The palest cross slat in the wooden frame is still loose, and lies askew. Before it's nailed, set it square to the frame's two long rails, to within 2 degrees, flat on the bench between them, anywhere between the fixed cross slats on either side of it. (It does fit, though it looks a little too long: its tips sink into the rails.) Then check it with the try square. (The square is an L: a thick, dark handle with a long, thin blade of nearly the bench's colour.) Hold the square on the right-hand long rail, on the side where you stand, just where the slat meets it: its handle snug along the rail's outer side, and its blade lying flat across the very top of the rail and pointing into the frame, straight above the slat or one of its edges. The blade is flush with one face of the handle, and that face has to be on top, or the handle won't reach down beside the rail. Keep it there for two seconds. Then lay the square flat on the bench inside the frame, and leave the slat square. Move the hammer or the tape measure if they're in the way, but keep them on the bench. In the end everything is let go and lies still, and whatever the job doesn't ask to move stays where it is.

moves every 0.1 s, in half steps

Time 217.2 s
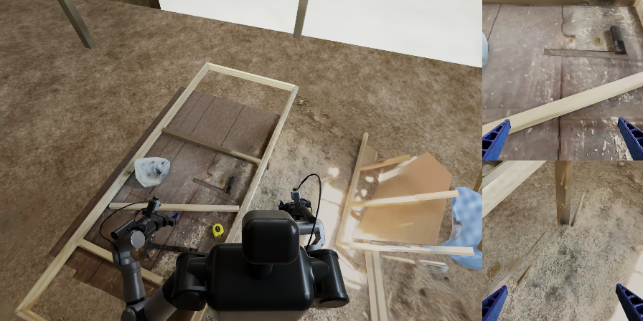C558 R564827385488560579599500515104e574789266 L408794361533557575593496462104e406766250

L547516503485498492485
L593530505470498484485
L622534505467502480492
L621536503465500481500
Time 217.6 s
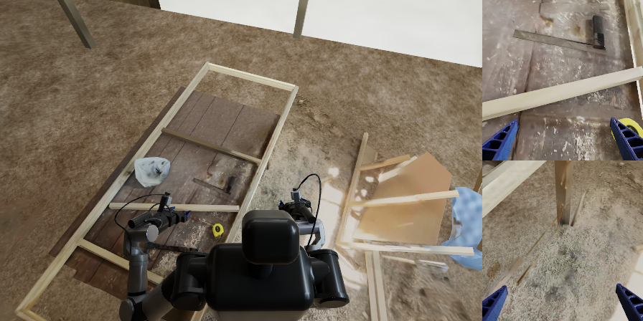C558 R564827385488560579599500515104e574789266 L426801362538567563592477469089e403766256

L617536496463500486500
L610534491460500491500
L607536482457496496500
L607538476452494499500
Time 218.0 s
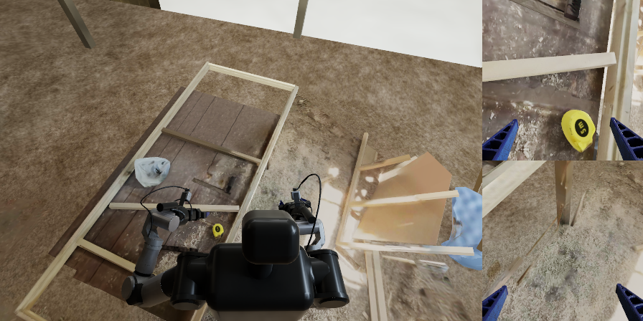C558 R564827385488560579599500515104e574789266 L445808360541580544591463482089e401767270

L596542466450490508500
L579544465452486516500
L562546463453480524500
L544548465453474532500e543494613
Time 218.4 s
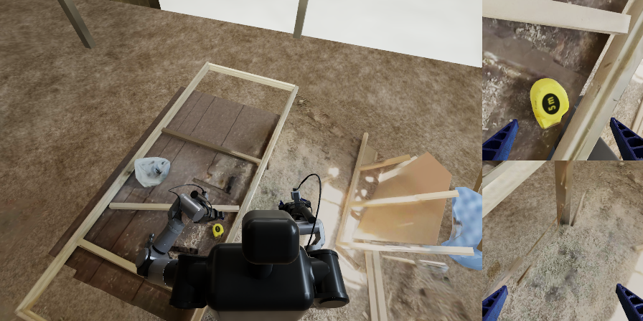C558 R564827385488560579599500515104e574789266 L463819351525596512596474512089e409770295

L522546469461468538500e544484602
L497544474465466545500
L498524486480482526500
L500506500495498505500
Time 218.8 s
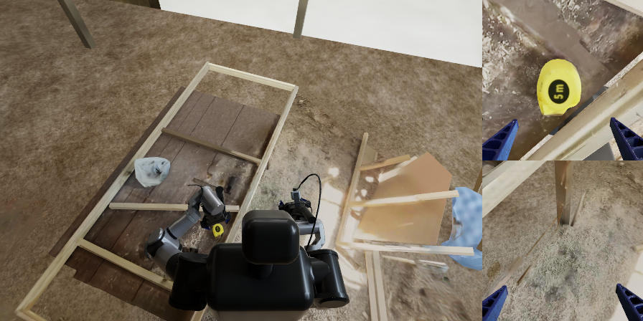C558 R564827385488560579599500515104e574789266 L465826347502600495595500532089e416768310

hold
hold
hold
L496538499
L494574500500502500500
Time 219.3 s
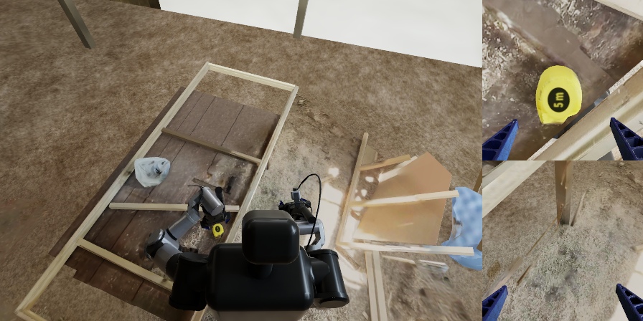C558 R564827385488560579599500515104e574789266 L464829348503600496595499532089e416768309

L493578491
L496566493498502501500e492492502
L496548495e488484510
L493532498
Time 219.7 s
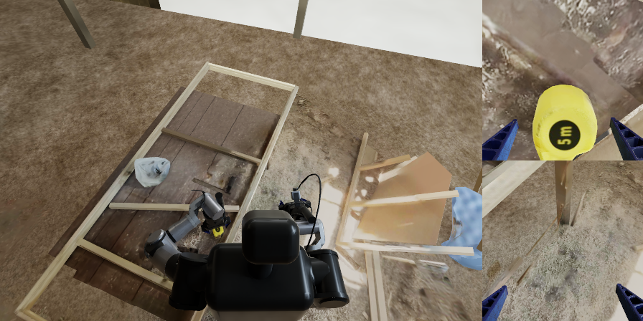C558 R564827385488560579599500515104e574789266 L463843346502600495595499531089e415768308

L500516500499500502460
L502506499498500501460
L502500499500500500460
L499500498500500500460
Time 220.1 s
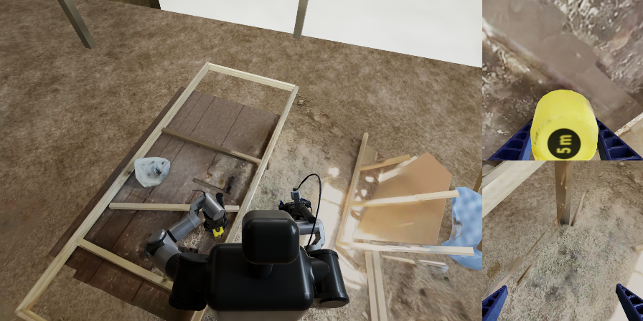C558 R564827385488560579599500515104e574789266 L463845347502600495595500531056e416769308

L499500498500502500460
L500500500500502500460
hold
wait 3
L497480490
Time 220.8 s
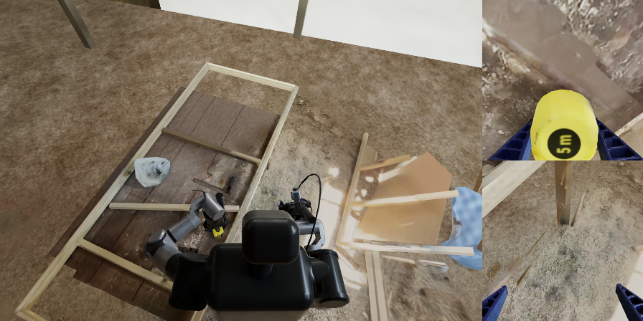C558 R564827385488560579599500515104e574789266 L463844346502600495595500530056e414768308

L493460483
L479472454
L467492428e441472454
L471510434e452474462
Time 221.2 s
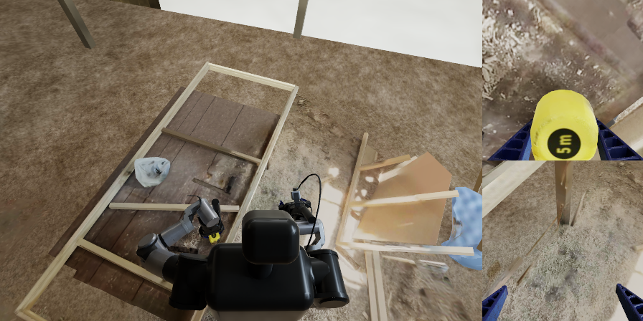C558 R564827385488560579599500515104e574789266 L458840336502600495595500531056e407765302

L482520457
L494522479
L498520492
L500512500
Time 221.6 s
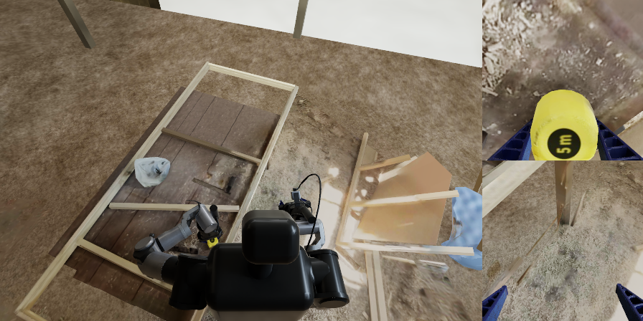C558 R564827385488560579599500515104e574789266 L456844333502600495595500530056e405764299

L501504496
L501502498
hold
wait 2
L502500499500500500529
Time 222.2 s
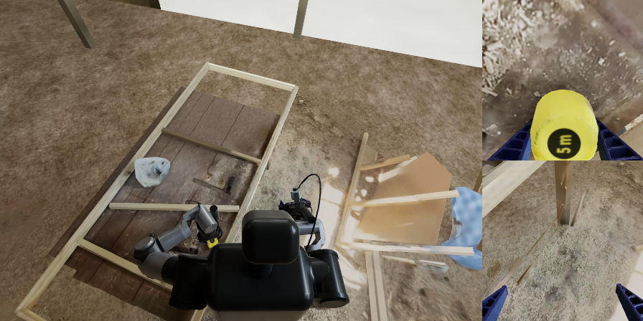C558 R564827385488560579599500515104e574789266 L456844332502600495595500530059e405764299

L502500499500500500529
L500500500500500500523
hold
hold
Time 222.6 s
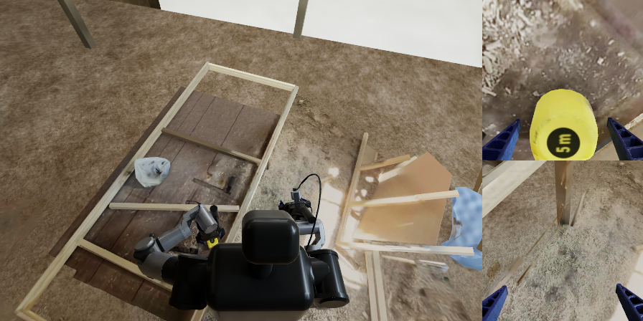C558 R564827385488560579599500515104e574789266 L456844332502600495595500530084e405765299

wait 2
L500480500
L500460500
L500428508
L501408512
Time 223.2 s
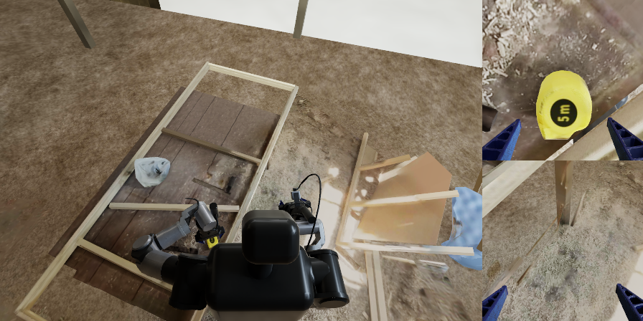C558 R564827385488560579599500515104e574789266 L457837331502600493595500530084e403762300

L509430547512510499474e494456543
L517460574518518499474e504462551
L523486595519522501487
L528500613521524500500
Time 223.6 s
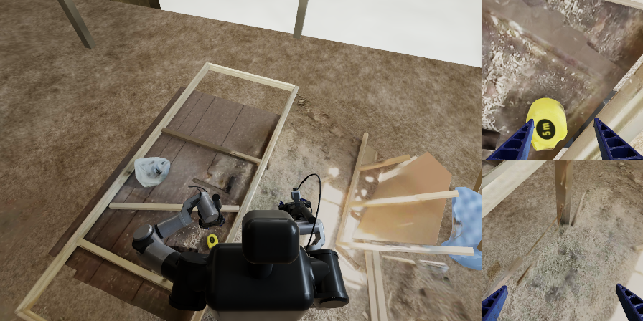C558 R564827385488560579599500515104e574789266 L460827345502600504598497519059e405756310

L530504618523526500500
L530504618523526500500
L529504616522524498500
L529504616522524498500
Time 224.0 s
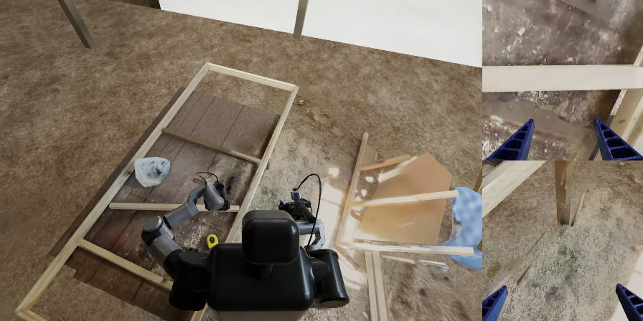C558 R564827385488560579599500515104e574789266 L468828374507597522600494495059e414756319

L527504617523524500500
L529504616523524500500
L527504617523524500500
L527504617523524500500
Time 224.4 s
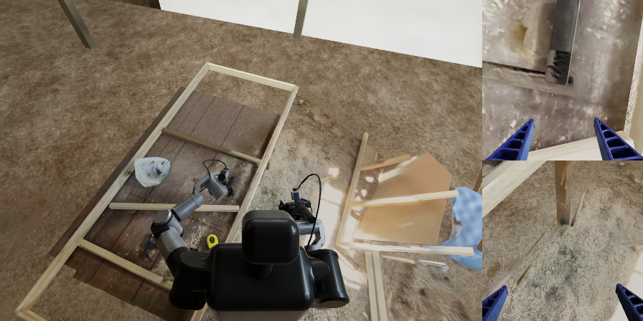C558 R564827385488560579599500515104e574789266 L475828398514592537596496474059e423756326

L525504618523524500500
L525504618523524500500e568504528
L510504566512512499500e544506515
L499502517
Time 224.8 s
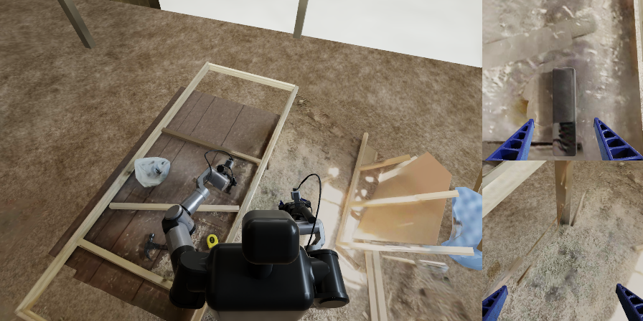C558 R564827385488560579599500515104e574789266 L479829416520587546592500460059e433756330

hold
hold
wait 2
L502532499
L501566498500502500500
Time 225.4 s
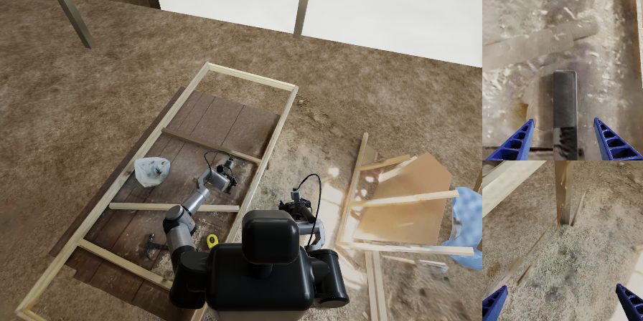C558 R564827385488560579599500515104e574789266 L479833417521586547592500460059e434757330

L499574490
L496560493
L499540496
L495530497
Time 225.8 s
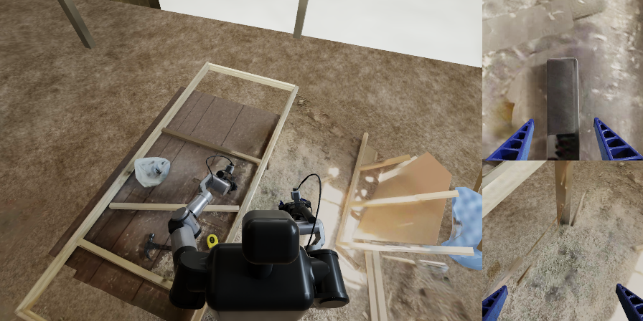C558 R564827385488560579599500515104e574789266 L479843416521586546592500460059e438761329

L498514499500500500460
L499506496498500501460
L501502498498500501460
L499502498501500502470
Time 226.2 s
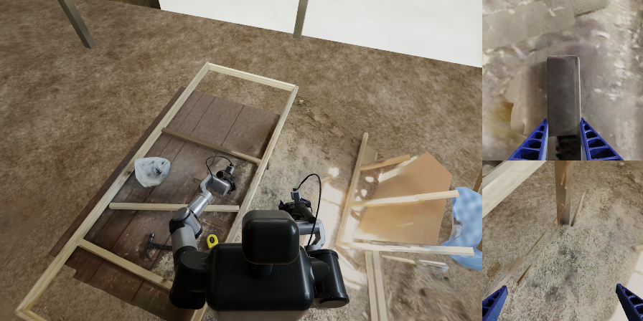C558 R564827385488560579599500515104e574789266 L479844416520587546592500460031e439761329

L499502498501500502470
L501502498500502500470
hold
hold
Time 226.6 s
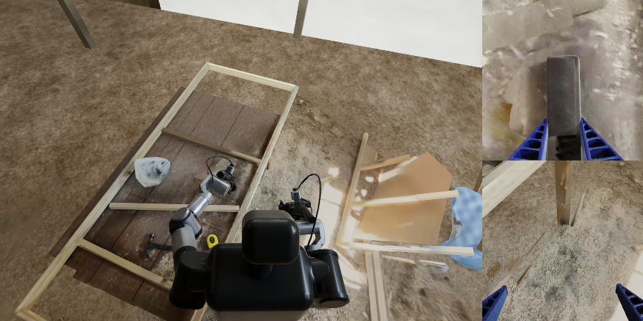C558 R564827385488560579599500515104e573789267 L479844416521586546591500459031e439761329

hold
hold
R484484494482510516460 L498472499
R466468489461518530460 L498444499
R458444499462520534467e511496605 L507408502501500498490
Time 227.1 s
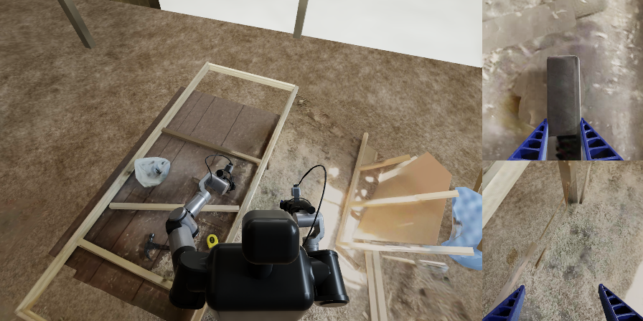C558 R559824382485573567599517504066e571789276 L478838415520587545592499460031e435759329

R462448498462520534486e526486605 L513388502
R465452495459518532495 L535384490501494483490
R463454494458520535500 L557388475498486470490
R461456495458522535500e504468595 L566398460495484462490
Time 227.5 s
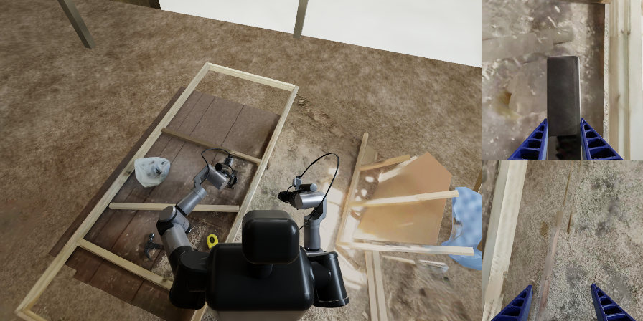C558 R550815380472585545589540479057e573785297 L486815411530584545593484468031e427755329

R460456493458520535500e554456580 L566400456496482457490e474518476
R469458492457520533500 L559400452494482458490e478524473
R468462490457520531500 L557394452494482458490
R464462490455518532500e543452550 L548392451496480457490
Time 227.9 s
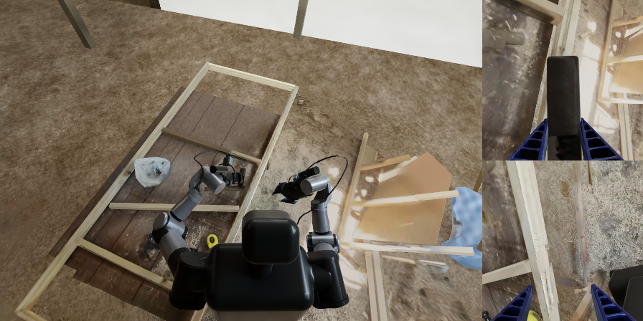C558 R541805377454586522571550451057e583776311 L498795400548574547587453484031e422759324

R464462490455518534500e530456541 L540392449497480459490
R464462491457520533500 L534392445495482460490
R464460490455522534500 L532390445495482460490
R462456490456522535500e504480520 L525392443495480460490
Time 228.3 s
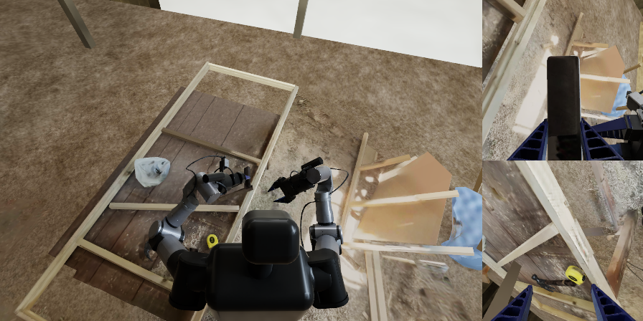C558 R533796375434575503549545426057e586770318 L505773389561560552570429501031e419762319

R464460491456520535500 L524390439497480459490e509530479
R465460493455520534500 L514434463500490477490e511522488
R460458491456520535500 L505478490
R460456491458522535500e505508490
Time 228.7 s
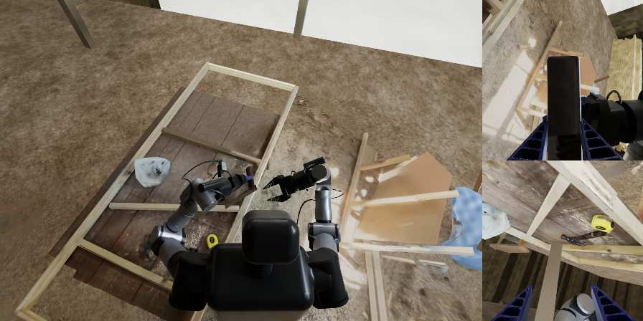C558 R524786373416554493526527407057e583769319 L507762383565552555560420506031e419765316

R462458490456522535500e513512480
R466466489455520534500
R461464488456520535500
R480478495474512520500
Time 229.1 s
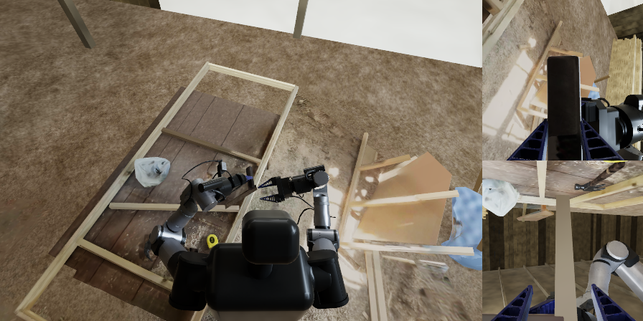C558 R517779371405530492509501400057e583773315 L507762383565552555560420506031e419765316

R498494499495502505500e510502493
Re514496498
R500506500
hold
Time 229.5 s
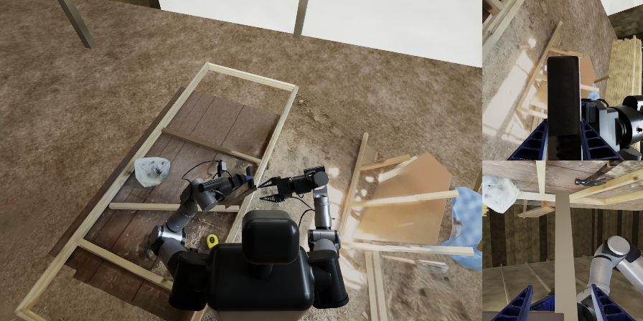C558 R516778371405529492508501400057e583774314 L507762383565552555559420506031e419765316

hold
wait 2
R472496496
R445492491499500498500
R438490487
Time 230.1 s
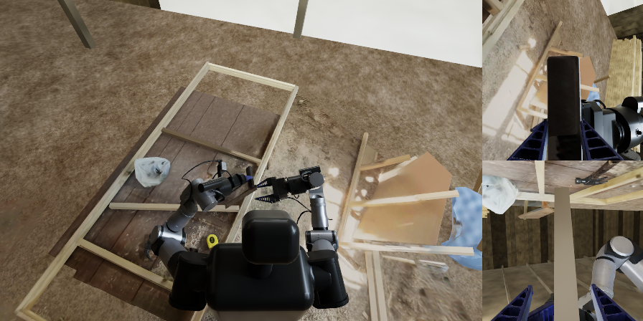C558 R509777370405530493508500400057e581775314 L507762383565552555559420506031e419765316

R445490489e505500496
R456492492e516496498
R468500490
R475496493
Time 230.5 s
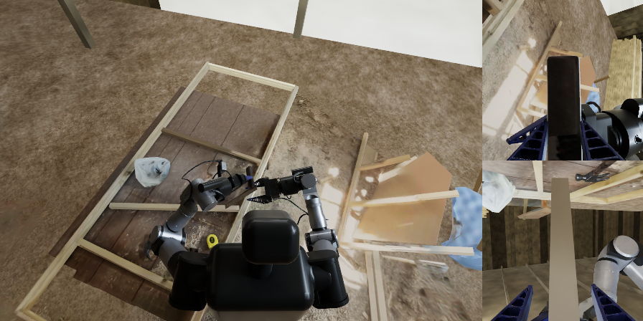C558 R501776368405530492508500400057e582775313 L507762383565552555559420506031e420765316

R478494496
R489494499500500500460
R496496499500500500460e509496504
R498498499500500500460e509496502
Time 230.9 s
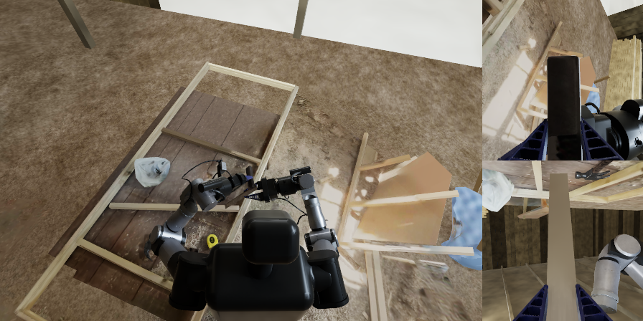C558 R499775368405530492508499400028e581775313 L507762383565552555559420506031e420765316

R499500498499500498473
R500498500500500500473
R500498500500500500473
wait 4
L500500500500500500524
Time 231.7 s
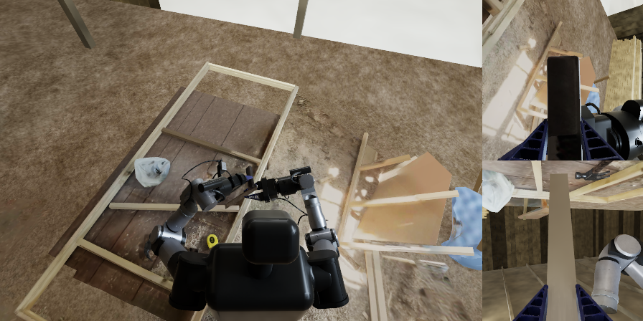C558 R499775368405530492508499400028e582775313 L507762383565552555559420506033e420765316

L500500500500500500524
L500500500500500500519
hold
hold
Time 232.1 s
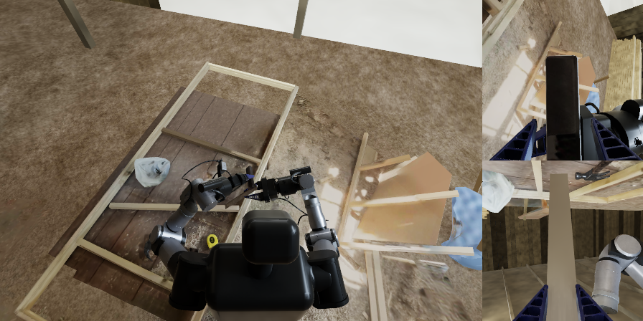C558 R499775368405530493507499400028e582775313 L507762383565552555559420506053e419765316

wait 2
L491494492
L484488486
L462482476499498502500
L445478466497496503500
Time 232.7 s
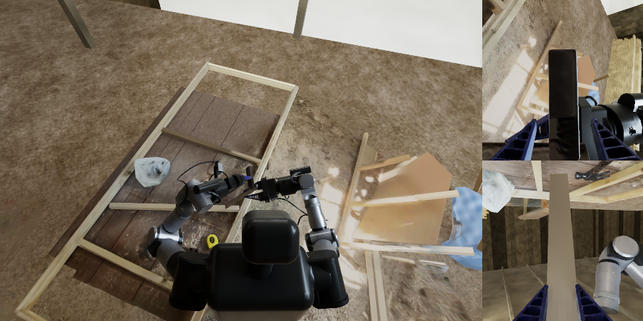C558 R499775368405530492508499400028e582775314 L502758379565553555559420507053e416763315

R499506498508496498490 L432508482490486509500
R497512497513494496490 L428544502485476513500
R493532491534484488490 L422566512479470514500
R490550486553476483490e507490510 L417578515476468517500
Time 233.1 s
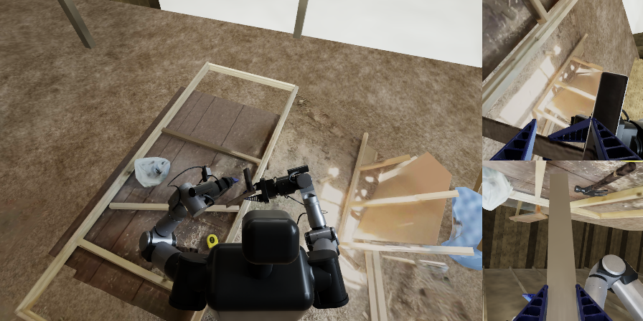C558 R498780367408537491517519403028e582774315 L487767379549565558563427527053e410762311

R489552484558474484490 L415584516476466517500
R489552484558474484490 L414586512476466517500
R489546484558474484490 L413586508474466520500
R489544484558472484490 L411584509474466520500
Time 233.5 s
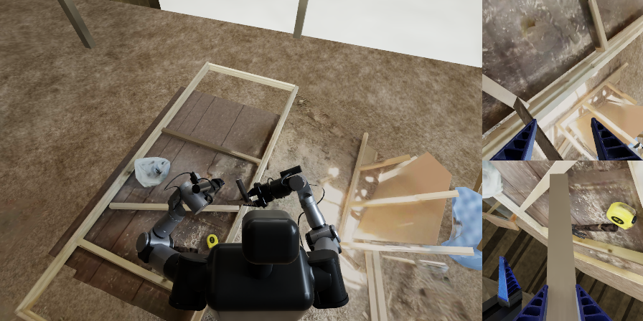C558 R496790364415552493540555427028e583773315 L469784382525579555561443555053e408761309

R491544482558472485490 L410580507476466519500e482480497
R491542482558472485490 L408578505478464519500e481476499
R491540482558470485490 L407576504478466519500
R490538480558468485490 L406576500476466519500
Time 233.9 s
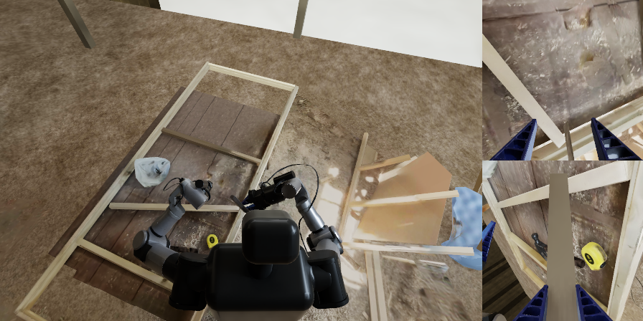C558 R494799361422563501560574469028e584774313 L450800384501589545550461577053e406758309

R490538478556468486490 L404572498479466521500
R490536478557468488490 L403572496479466521500e498482513
R489534476557468488490 L405570494479466521500e499480519
R488532474557468488490 L399564496479466523500
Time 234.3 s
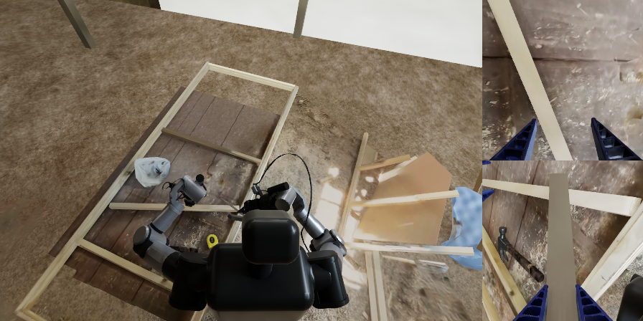C558 R493807357428568512569570518028e587776308 L430814383478593529534479592053e406756312

R486528473557466488490 L400564491479464523500
R485528471555466488490 L399562489481464520500
R485528469555466488490e510516462 L399560487481464520500
R484528467555466488490e511516457 L399560489479464523500e536494540
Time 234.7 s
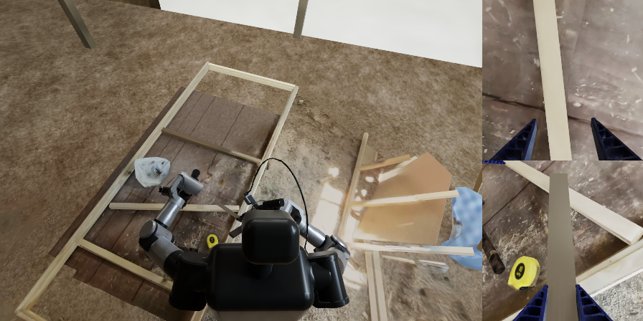C558 R490813352430567523564545562028e590778302 L409827382459591508510496599053e411757316

R481524462554464491490 L442536494487480514500e521488529
R483524461555464490490 L480508495497494505500
R483526461555464490490 L496498499
R482524459554464491490
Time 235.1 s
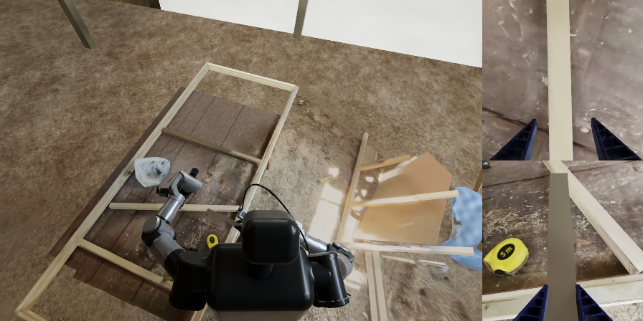C558 R487817346427561531547512587028e594780295 L404830381455589502505500600053e413755319

R490514474528480496490
R496506487
hold
hold
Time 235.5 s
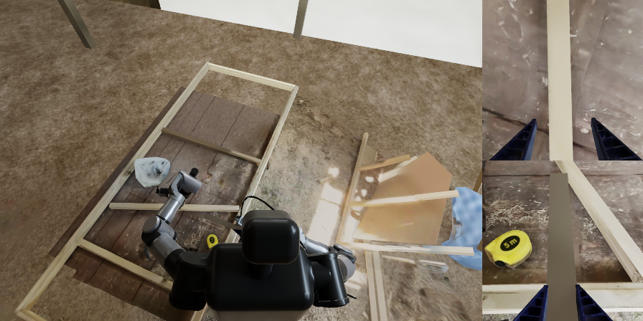C558 R486819343426559532540500592028e595780293 L404830381455589502505500600053e413756319

hold
L482528497
L465554495
L464558490
L471548494
